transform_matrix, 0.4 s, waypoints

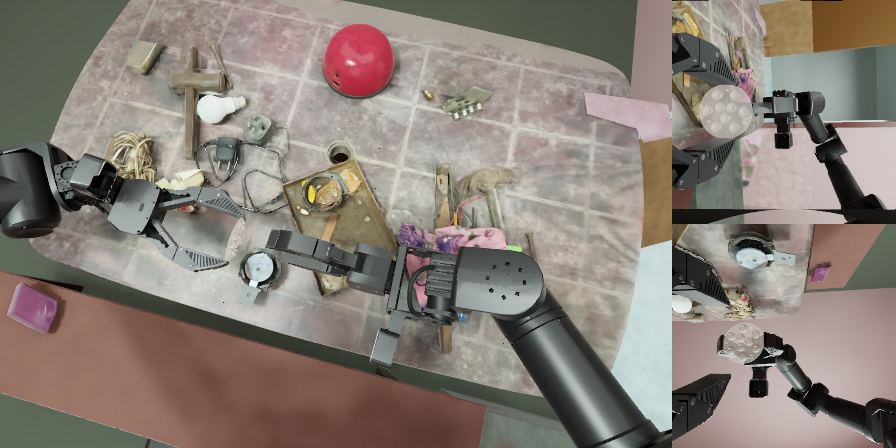R 361 -43 182, 2 99 -13, 2 13 99, 83. L 355 25 177, -4 -99 -14, -100 5 -3, 69. Camera 270 -168 761, 25 8 -97, 25 -97 -1
right matrix: -0.999 0.024 0.024 0.361 0.027 0.134 0.991 -0.043 0.020 0.991 -0.134 0.182; gripper: 0.083
left matrix: -0.042 -0.998 -0.044 0.355 -0.137 0.050 -0.989 0.025 0.990 -0.035 -0.139 0.177; gripper: 0.069

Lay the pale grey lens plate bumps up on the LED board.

right matrix: -1.000 0.005 0.008 0.362 0.008 0.049 0.999 -0.047 0.004 0.999 -0.049 0.186
left matrix: -0.018 -1.000 -0.018 0.362 -0.052 0.018 -0.998 0.010 0.998 -0.017 -0.052 0.185; gripper: 0.056
